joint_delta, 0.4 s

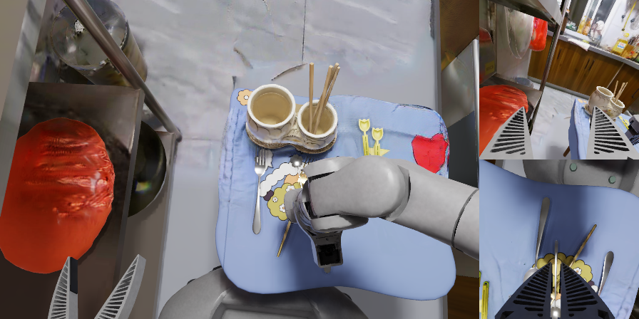R joints 43 -25 -125 -89 -24 32 47, 460 -68 30, 5 1 -100, -24 97 0, 14. L joints 126 -17 -9 -163 -16 23 -14, 333 257 230, 92 -1 -38, 11 -95 30, 119. Camera 374 3 857, 22 9 -97, 9 -99 -7

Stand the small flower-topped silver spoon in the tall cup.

R487506499513490498493499
